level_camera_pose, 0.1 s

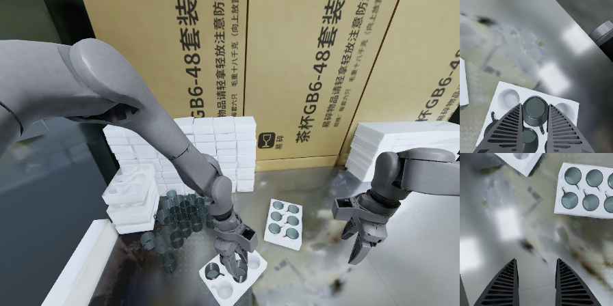R 387 595 335, 0 100 1, 22 -1 98, 74. L 32 672 313, 22 96 -16, -58 0 -81, 49. Base. Camera 778, 0 55 84, 100 0 0
R597649334500600501522499598074 L508668328522596484442500419049 B500500500

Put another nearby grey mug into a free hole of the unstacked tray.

R597649334500600500522500598074 L508670328522596484442500419044
